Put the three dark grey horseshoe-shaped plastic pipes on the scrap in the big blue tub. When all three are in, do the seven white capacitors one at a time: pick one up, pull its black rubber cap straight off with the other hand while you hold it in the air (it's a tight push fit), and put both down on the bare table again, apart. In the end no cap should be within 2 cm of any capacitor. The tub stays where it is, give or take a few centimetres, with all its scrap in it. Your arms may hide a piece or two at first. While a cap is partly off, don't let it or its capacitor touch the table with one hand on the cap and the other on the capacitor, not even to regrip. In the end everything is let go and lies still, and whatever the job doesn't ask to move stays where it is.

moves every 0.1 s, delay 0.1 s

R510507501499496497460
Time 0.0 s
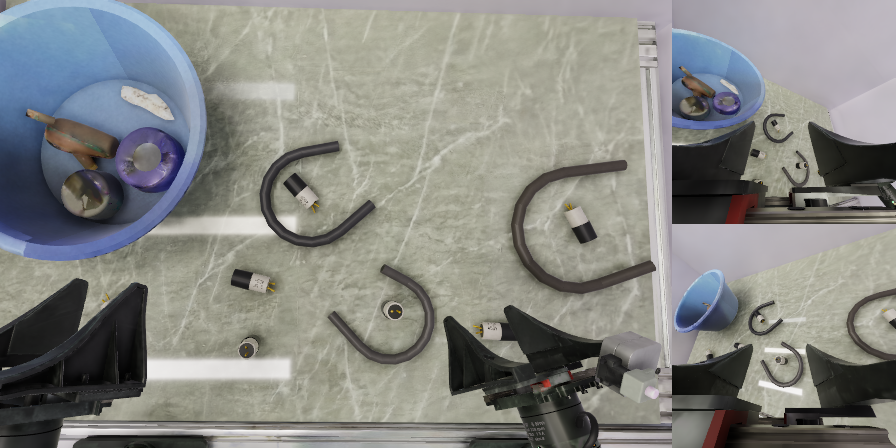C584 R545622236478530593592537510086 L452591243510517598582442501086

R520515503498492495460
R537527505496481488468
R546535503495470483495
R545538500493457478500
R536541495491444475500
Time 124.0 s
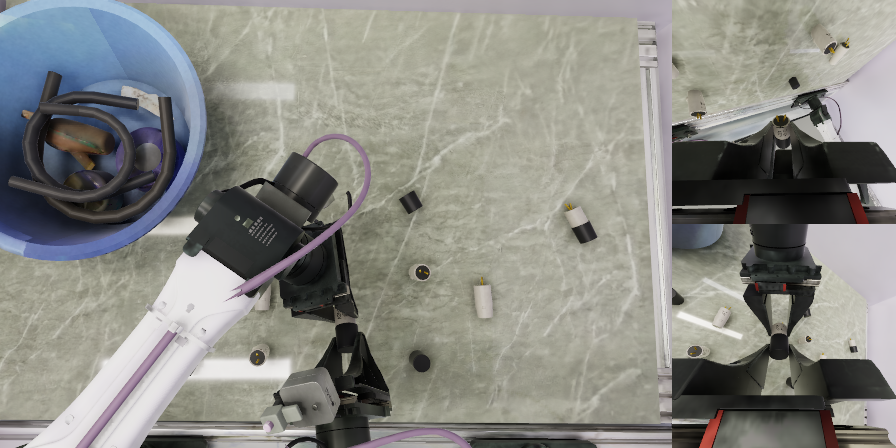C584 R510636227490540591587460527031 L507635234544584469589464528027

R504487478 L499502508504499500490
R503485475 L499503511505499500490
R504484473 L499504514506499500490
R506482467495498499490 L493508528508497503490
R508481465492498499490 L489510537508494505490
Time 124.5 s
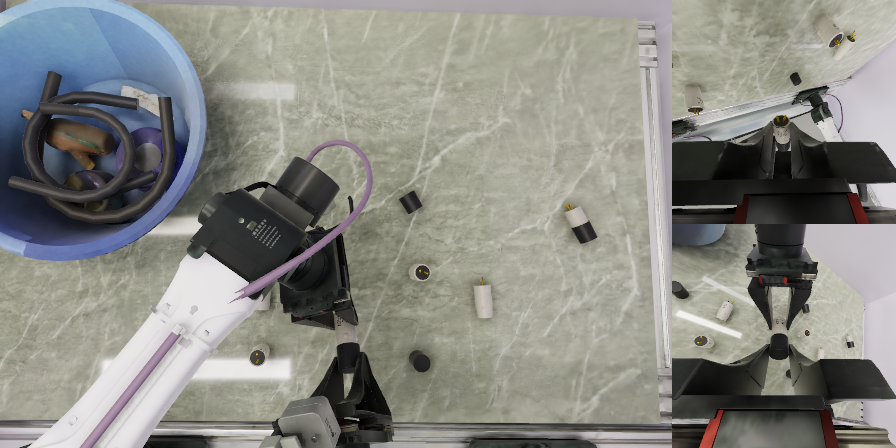C584 R510634220489540591587459529031 L506635234543585469589465528027

R524489470478498496490 L471499528504490509490
R538501470465496492490 L456490517502487513490
R553519474452494488490 L438480499500483517490
R561529477445492486490 L427469484500481518490
R564540480443490485490 L420465467499481518490
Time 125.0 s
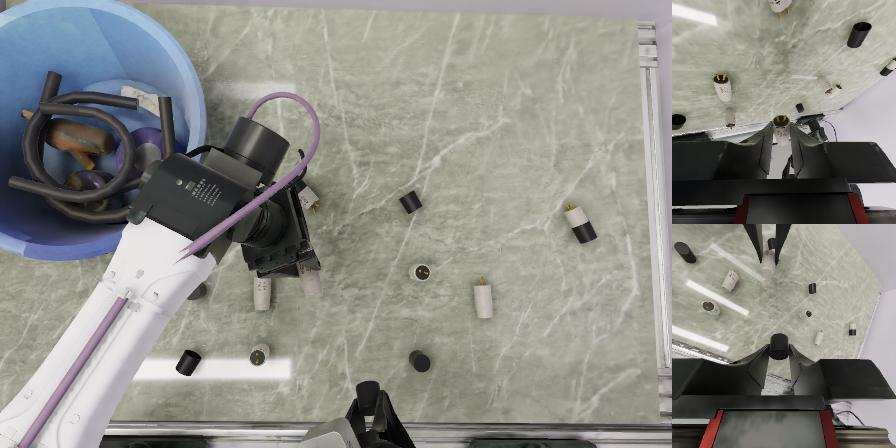C584 R518630210488564576584465542031 L492638250534593488588472538026

R564549477442486485490 L419466457499481518490
R563557475444483485490 L419478453497482518490
R559558475446482488490 L420488451496482518490
R552557478455483494490 L421498449495484516490
R547557481464485497490 L422504449496485515490
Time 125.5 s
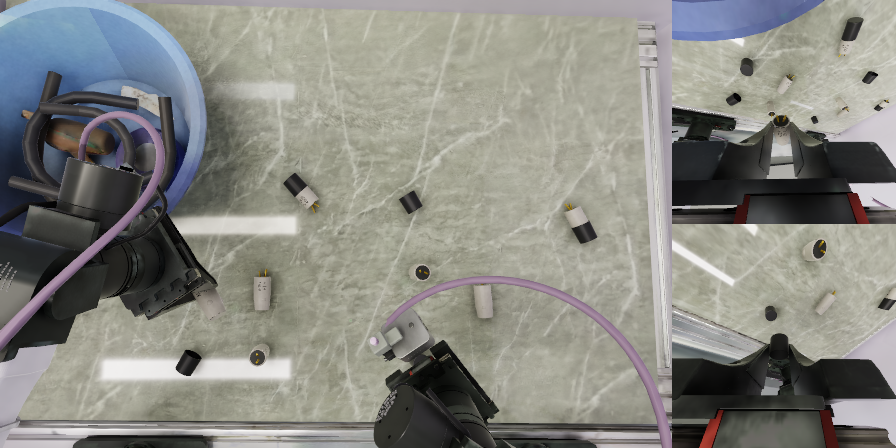C584 R545644208500596528579483559031 L459629242515599504580486558026

R534556484475487501490 L424512448496488513490
R522552490485490504490 L427518450497490512490
R506543494491492507490 L432529455497494509490
R498536497494494507490 L436537460498498507490
R492528498495496507490 L446546468498503503490
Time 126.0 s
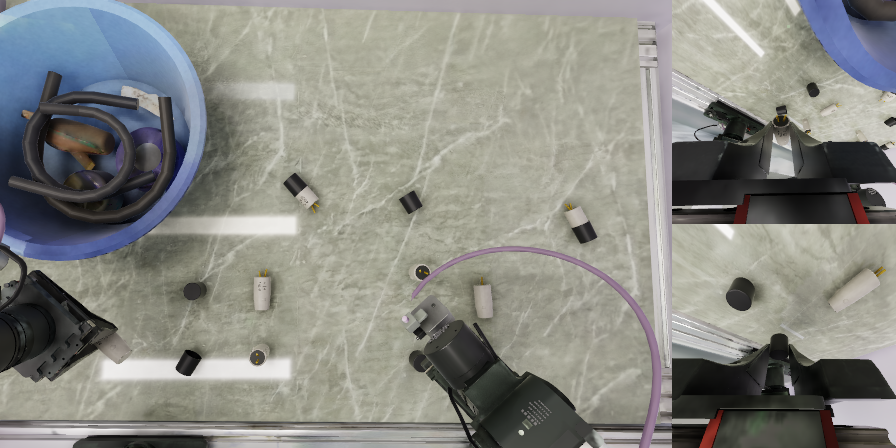C584 R560662204504600506573493568031 L427636226496600505566499575026

R492525497496498506490 L454552474499506501490
R494520495495499505490 L469552484501508499490
R495517494495499504490 L480550492502509498490
R496512493494500504490 L492542500502509498490
R497509492494500504490 L500535505502507497490
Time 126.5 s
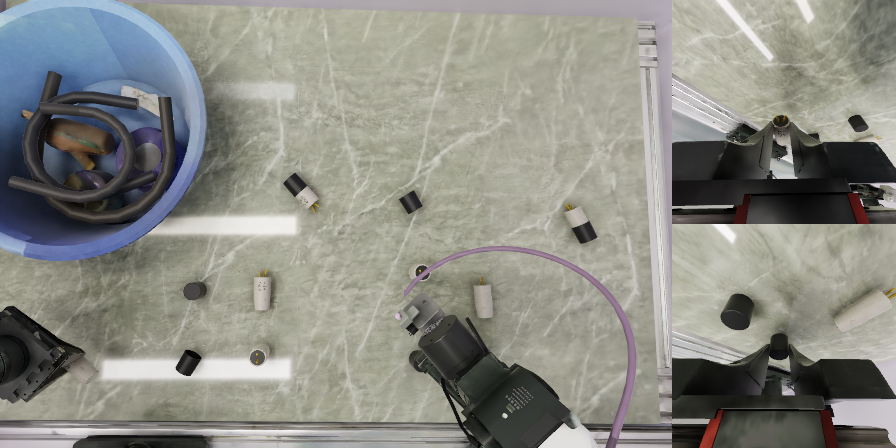C584 R559669206501600507571494570031 L409656216492600502564504577026

R498507491494500503490 L505526506502506497490
R499506490493500503490 L507520504502504496490
R499506489493500503490 L509515502501503495490
R500505489493500503490 L511513500500502495490
R499505490493500502490 L512509499499502494490
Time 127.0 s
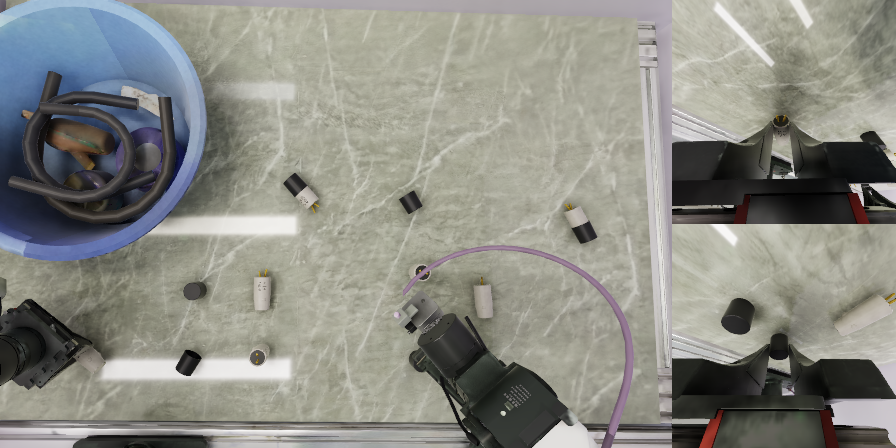C584 R559670206500600507571495570031 L407665218489599505567503574026

R499503493495500502490 L513506498498502494490
R499501495497499501490 L514504497498502494490
R500500497 L514503496498501493490
R500499498 L514502495498501493490
L515502495497501493490
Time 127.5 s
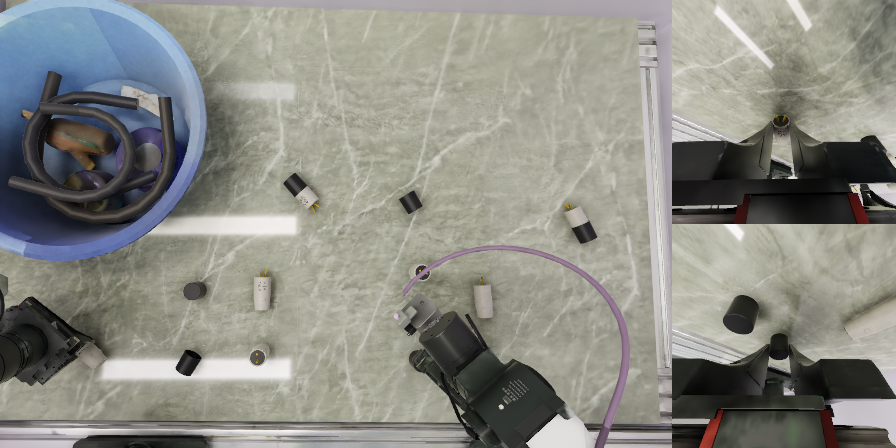C584 R558671204498600502571500570031 L406666219489599507567503574026

L514502495497501494490
L512502494497501495490
L510501494497501496490
L507500496498501497490
L504500498
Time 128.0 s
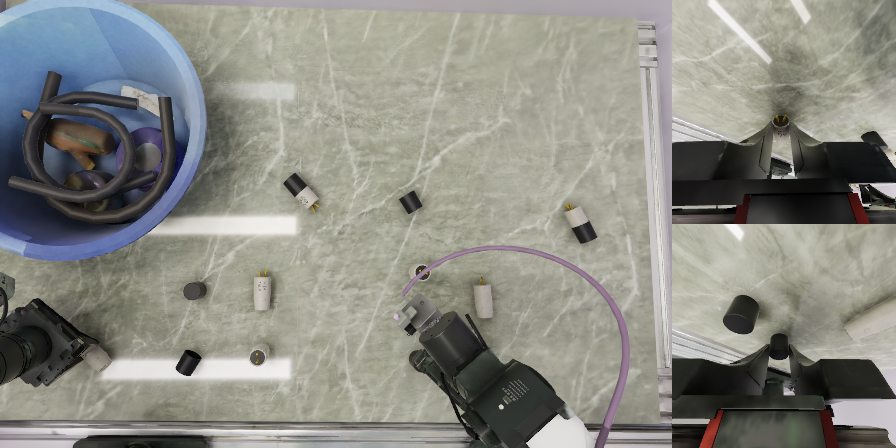C584 R558671204498600502571500570031 L408667217493600505568501573026

hold
hold
hold
hold
hold
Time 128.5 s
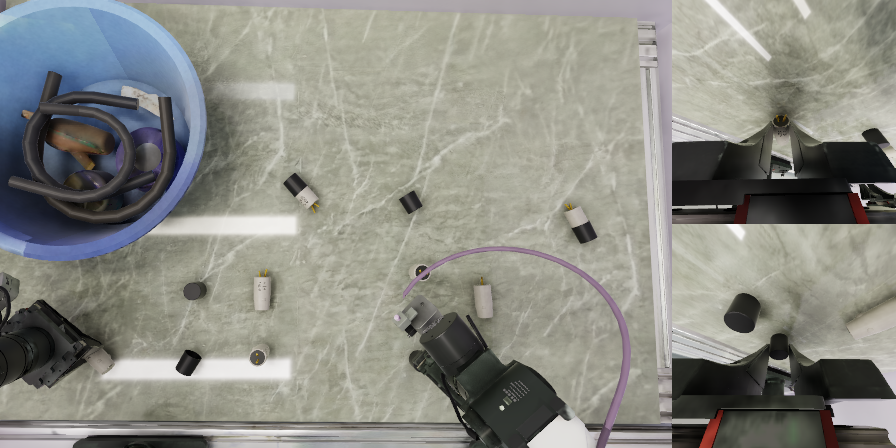C584 R558671203498600501571501570031 L409667217495600504568501573026

R500499502
R500500503
R500500503
R500500502501500500519 L499499501500500501531
R499499502501500500519 L499499501500500501531
R499499502501500500518 L499499501501500501529
R499499502
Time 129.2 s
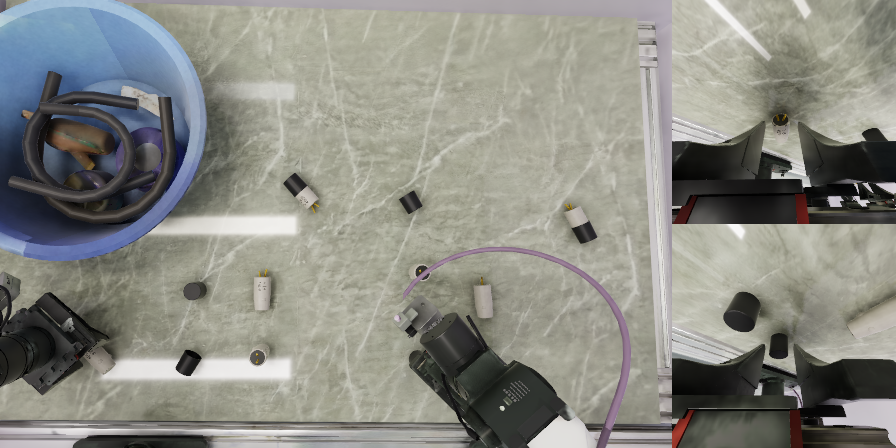C584 R559671203498600501571501570047 L410667217495600504569501573055

R499487502 L499487501
R499474502 L500475500
R488457506505501506500 L500457501
R475445513511501511500 L498443503
R458447524518502518500 L499444501
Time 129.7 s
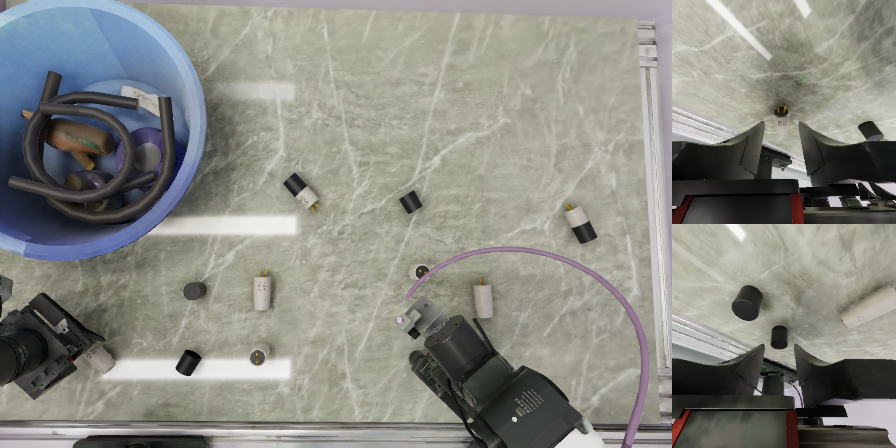C584 R557664204495600504571500571048 L409660217494600504569501573056

R446454532521503522500 L502451495
R439470546522504524500 L505470491496499498500
R432481559523505525500 L505483491496499498500
R427490573524505526500 L504492493
R423496582524504526500 L502494496
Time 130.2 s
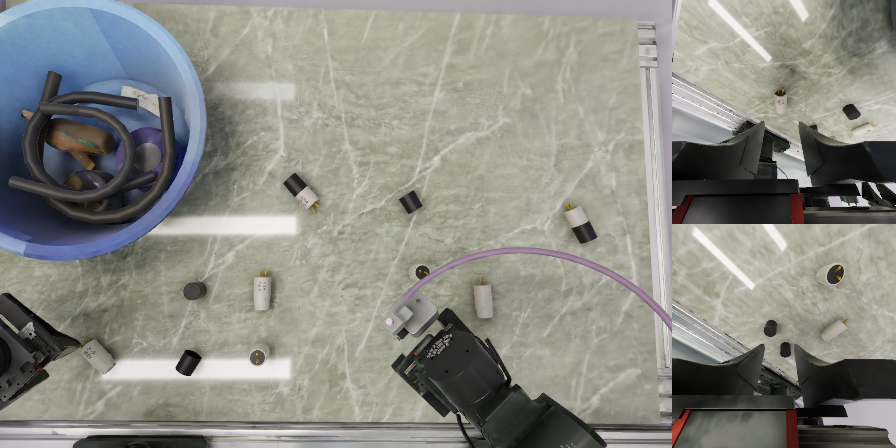C584 R541653216474593527572500570048 L409647218495600504569501573056

R422501588523503525500 L500494499
R422501593523503525500 L499495501
R424500596521503522500 L498495502
R427499597519503520500 L499497502
R432495589515502516500 L499498501
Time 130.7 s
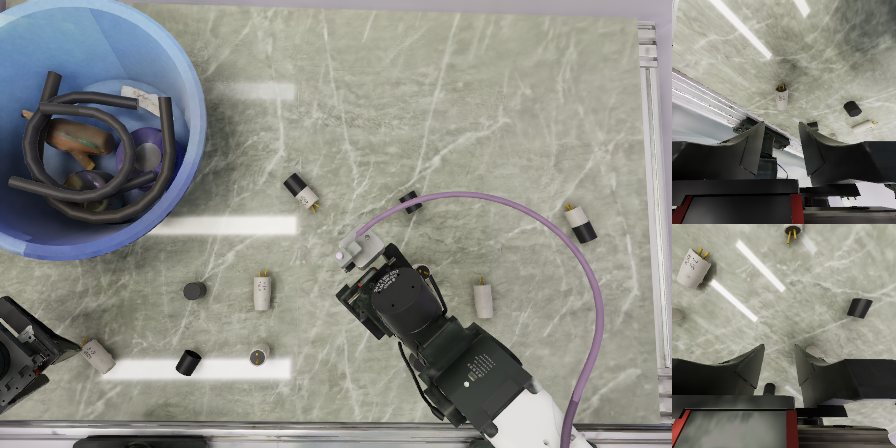C584 R519663243461581543574500568048 L410646217495600503568501573056

R439494580512501513500
R450491565509500510500
R458490553507499508500
R473491535505499506500
R484493522504499504500
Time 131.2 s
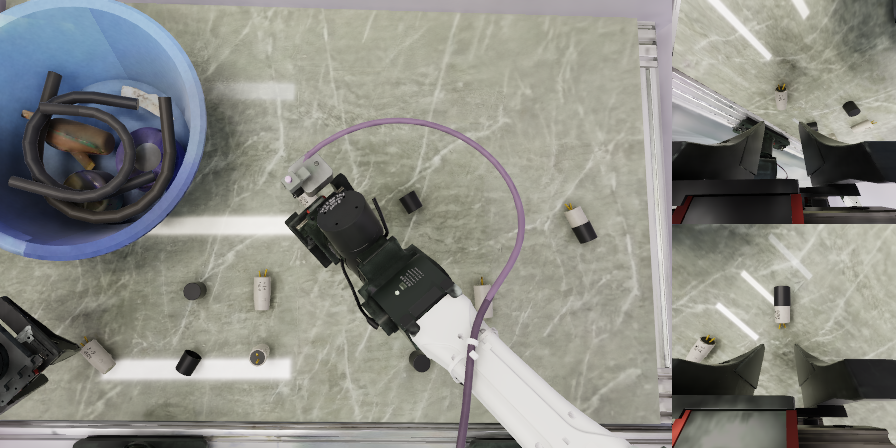C584 R501664267454573551575500567048 L410646217495600504568501573056

R493496512503500503500
R495497510502500502500
R494497510502500502500
R494497510502500502500
R495497510503500502500
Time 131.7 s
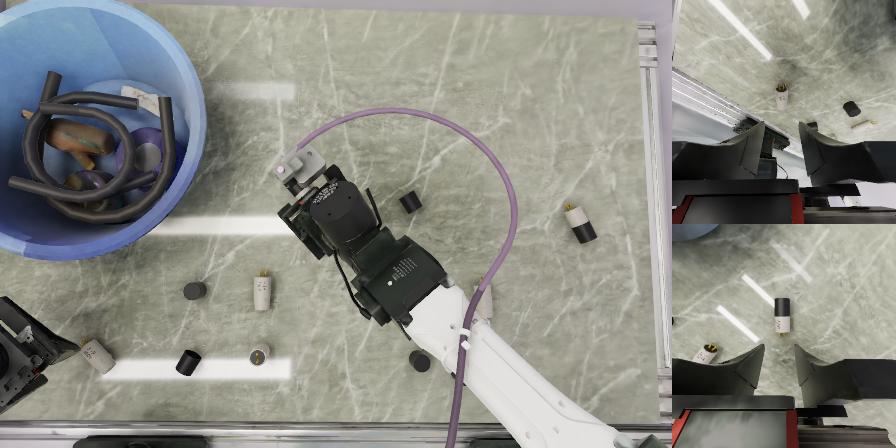C584 R499664269453572552575501567048 L410646217495600504568501573056

R496498507
R497498505
R496497504
R497497503
R498497502
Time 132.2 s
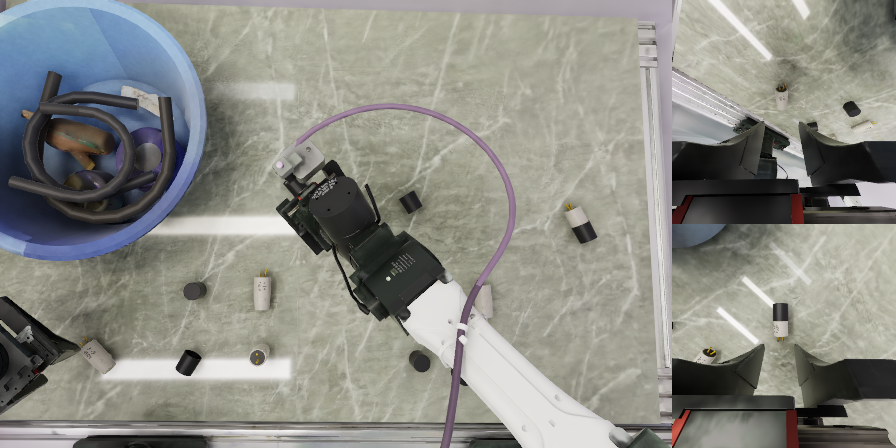C584 R499664271453571553575500566048 L410646217495600504568501573056

R499498501
hold
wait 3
R498505502
R496511505499499500500
R493517509
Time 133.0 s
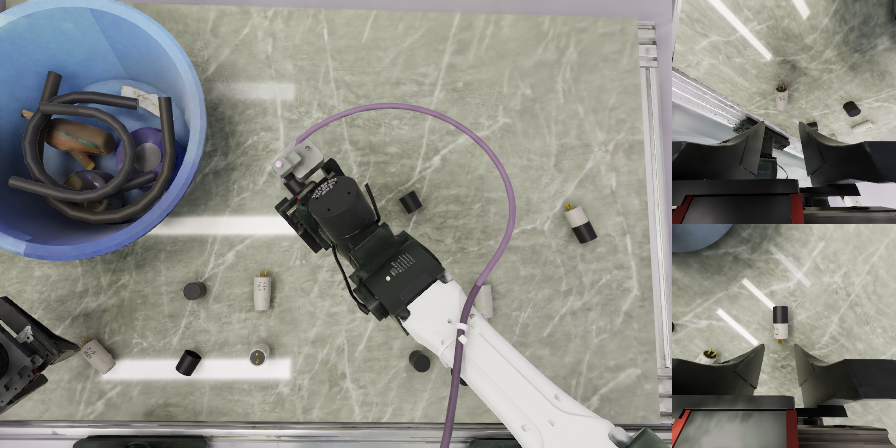C584 R498663272452570553575500567048 L410646217495600504568501573056

R492522510499498500500
R493522509
R494519508
R494513506
R495509506
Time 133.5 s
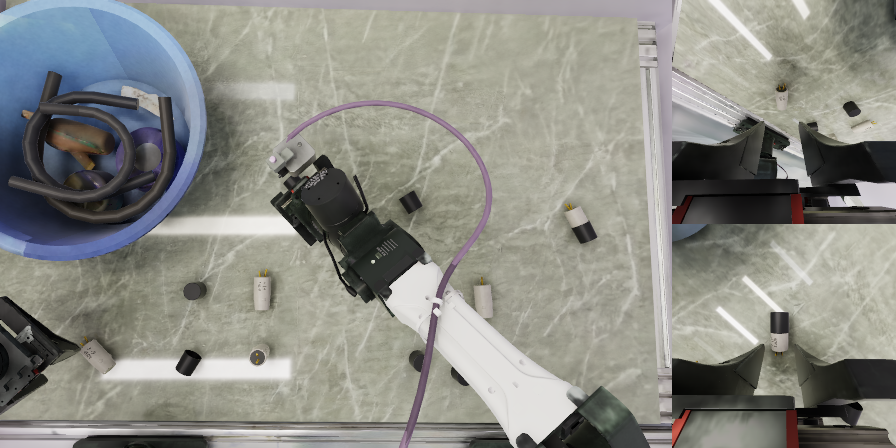C584 R496672274452571551574501568048 L410646217495600504568501573056

R497504504
R497501503
R499500502
hold
hold
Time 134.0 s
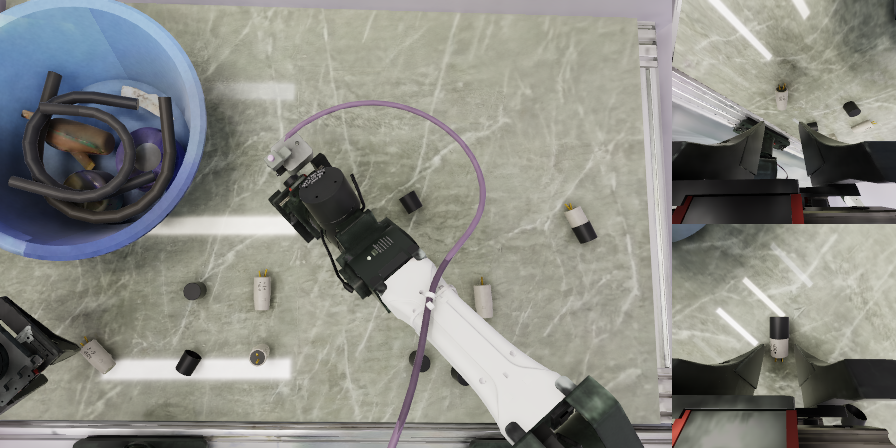C584 R495673276451570552573501568048 L410646217495600504568501573056

hold
hold
hold
hold
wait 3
R499500500500500500460 L511496503504502498500
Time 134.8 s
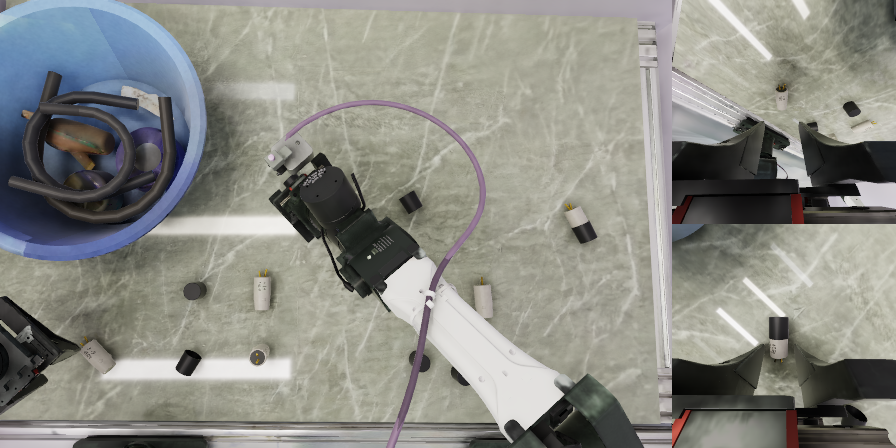C584 R495674276451570552573501568048 L410646217495600504568501573056

R499500500500500500460 L521492506507504496500
R500500500500500500464 L540483511514509491500
R500499499500500500475 L554477513519512486500
R500500499500500500475 L565472514522517478500
R500499499500500500475 L571471512522520472500
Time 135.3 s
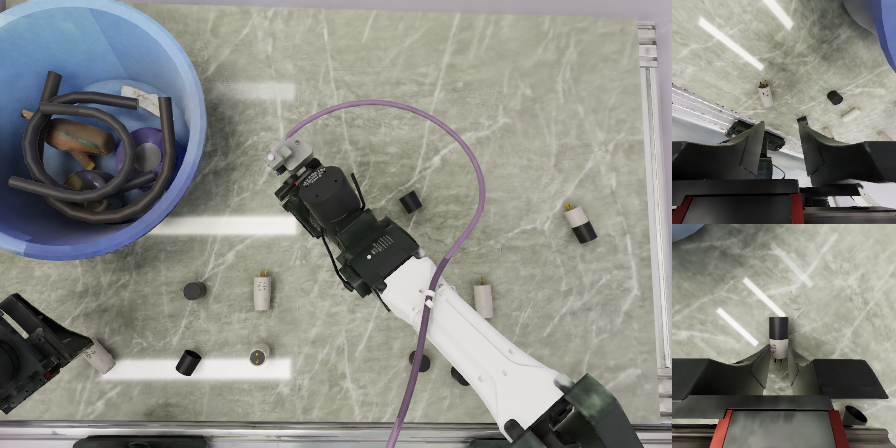C584 R495674276451570552573501568026 L418640221499598520576488564056

R501488499 L574472511518525466500
R502477497 L576472511516529463500
R506461488503494505490 L577470511513534460500
R510445478505488509490 L576467513512536459500
R516436460509480516490 L577466514509539459500
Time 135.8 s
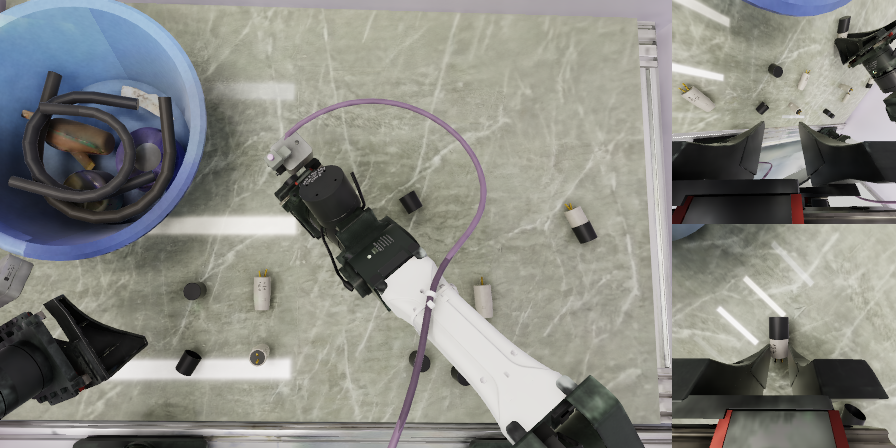C584 R496672274450571550572502569026 L441630225540585534579449534056

R517432450512475521490 L577466512507540459500
R516440441514471524490 L577468512505537462500
R513450436514469524490 L575470512503533465500
R511458434514469523490 L569476511503521474500
R512461434513470523490 L563482511503512482500
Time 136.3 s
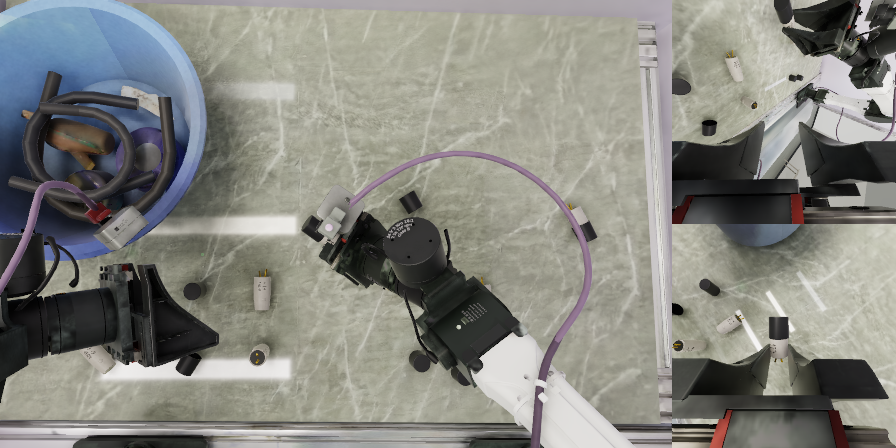C584 R504655255425553540551507586026 L467623230579561507561421501056

R510462440512474520490 L552490509502504488500
R510463445511477518490 L543498508500500491500
R507468454509481514490 L536507506498498492500
R508474459507485511490 L533513505497498494500
R505485471504490507490 L531514505498498496500
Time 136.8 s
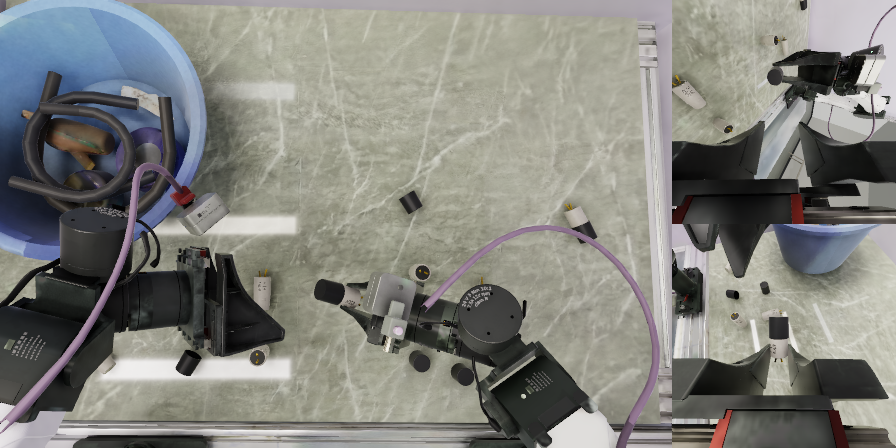C584 R508643237408532523526504597026 L485623232585553501553415493056

R504494480502493504490 L531515506499498497500
R502500488500496502490 L530519507498498498500
R503503490499497501490 L530523506498498498500
R503504492 L529523506498498498500
R503504492 L527522505498498498500
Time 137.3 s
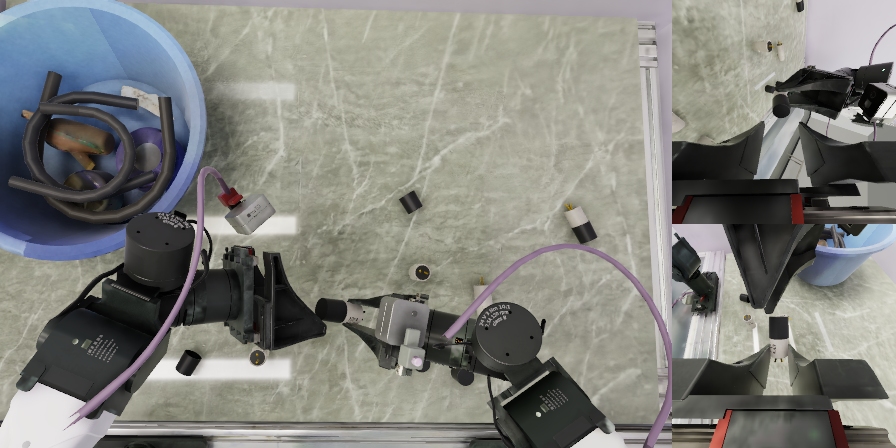C584 R508640233406527519520502598026 L496627233586551502551414493056

R503503493 L519515505
R502500495 L510511504
R501497498 L503508503
R500497500 L501508500
L500509498
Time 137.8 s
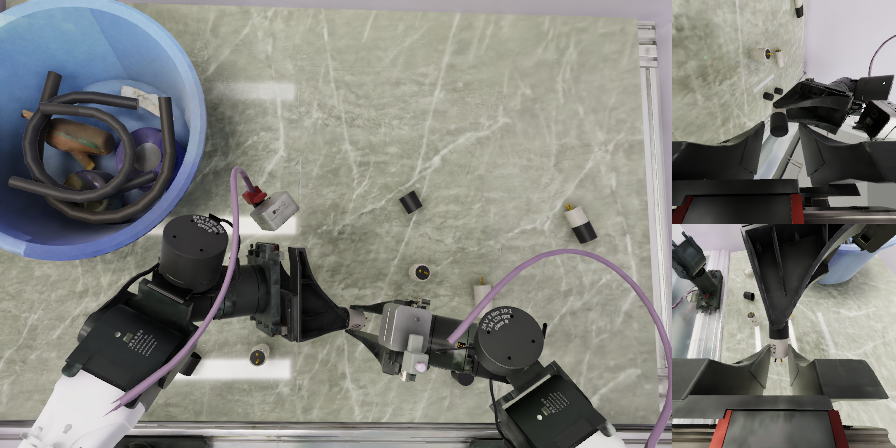C584 R509641231405527517518503598026 L502630234586550503550414494056

L500509497
L500508497
L500505498
hold
hold
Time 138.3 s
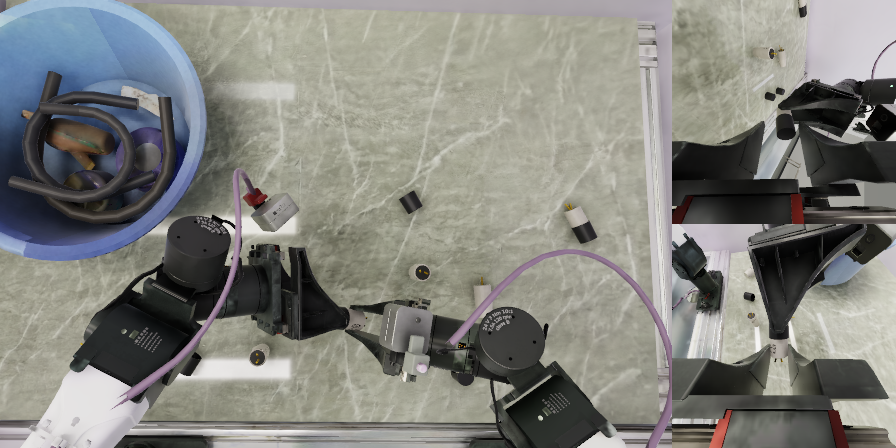C584 R509640231405527517518502598026 L502632234586551503551414496056

hold
L500499498
hold
hold
hold
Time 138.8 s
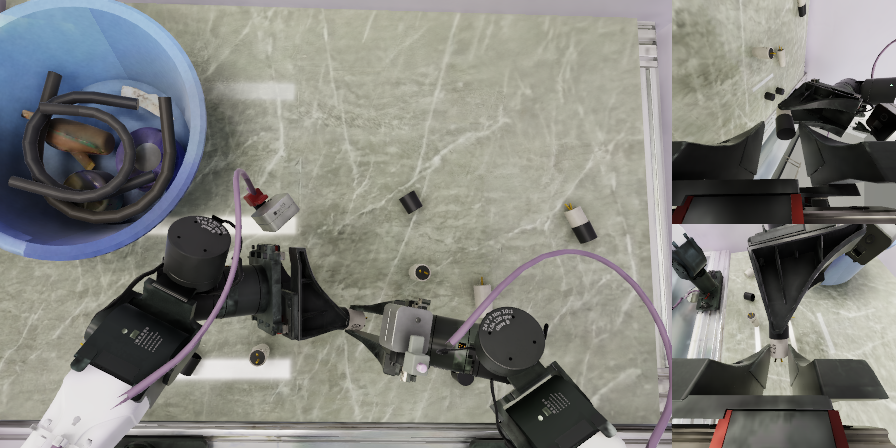C584 R509640231405527517518502598026 L502632234587550503550414496056

hold
hold
L501498497501500504500
L502496493501500507500
L502496494501500507500
L501494497502500506500
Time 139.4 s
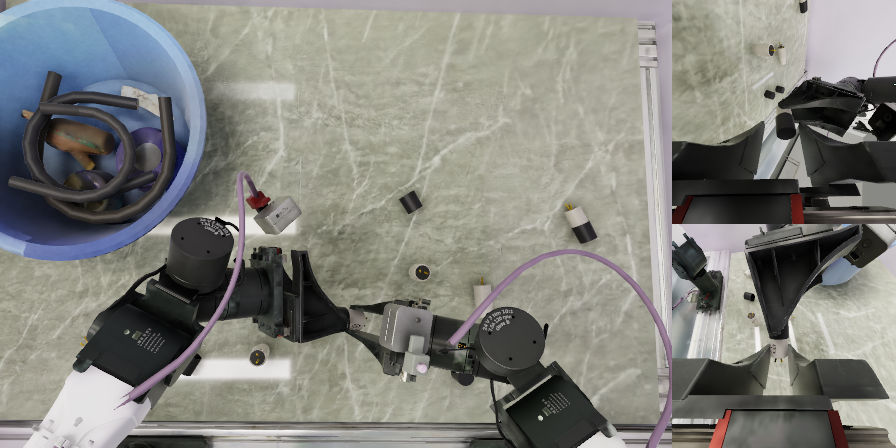C584 R509640231405527517518502598027 L503633232586552501552414497056

L499491502504499504500
L499490504505499503500
L499491504505499502500
L500490504505499502500
L500490504505499501500
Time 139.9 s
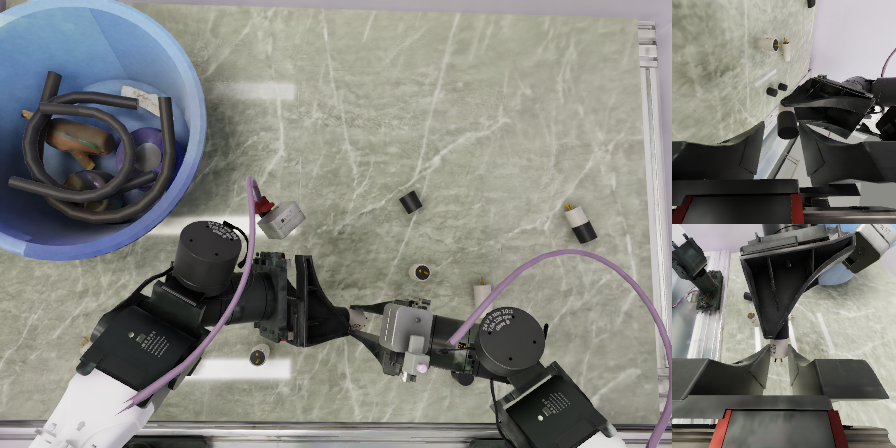C584 R509640231405527517518502598027 L503633232584555500555416498056

L500492502504500501500
L500497501
hold
L500502499
L500502500
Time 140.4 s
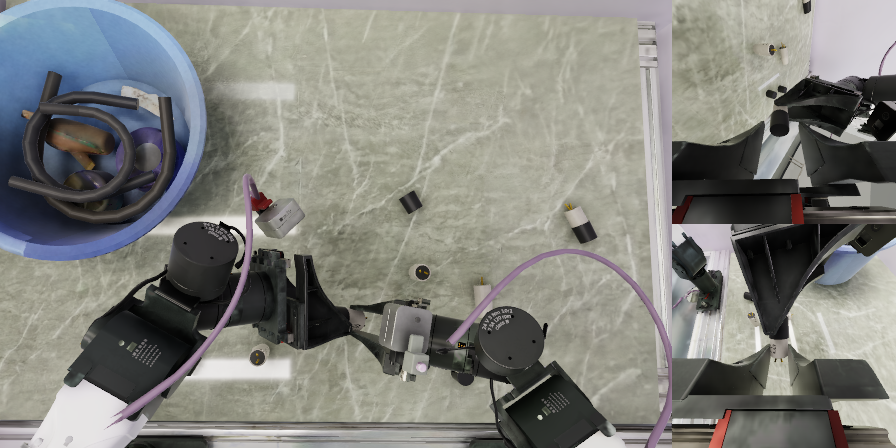C584 R509641231405527517518503598027 L503630232583555503555417494056

hold
hold
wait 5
L501501500499500499460
L501501500499500499460
L501501500499500499460
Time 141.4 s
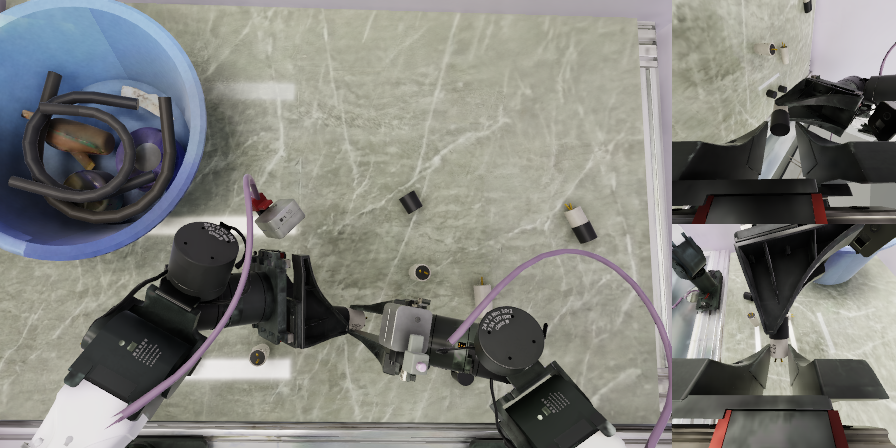C584 R509641231405527517518503598027 L503630232583556503556417494038

L501500500500500499471
L501499500500500499471
L501499500500500499471
L500499500
L498498500
L496496501
L493495501
L491493501
L488491500
L485489501
